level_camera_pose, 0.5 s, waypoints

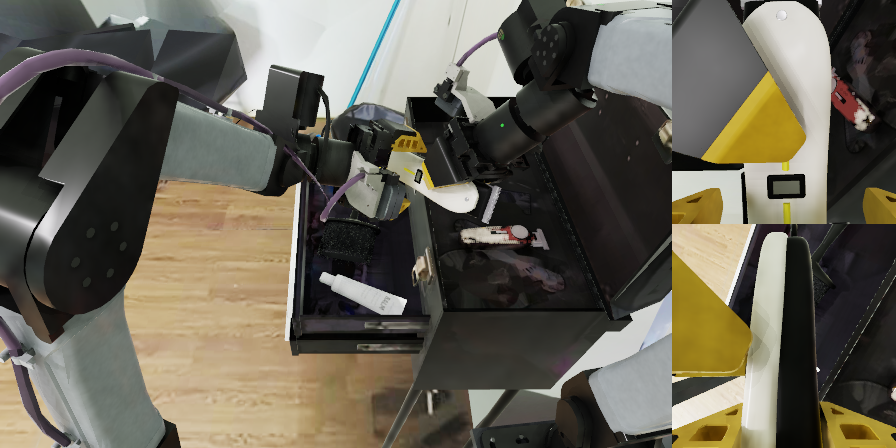R 135 408 397, -51 85 15, 81 42 42, 28. L 96 413 410, 95 30 9, -23 86 -46, 65. Camera 563, 0 78 62, 100 0 0
R534602349449585515581542542028 L524603353595530509477586454065

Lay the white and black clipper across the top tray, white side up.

R534602349449585514581542541018 L529605355594531513478585452066
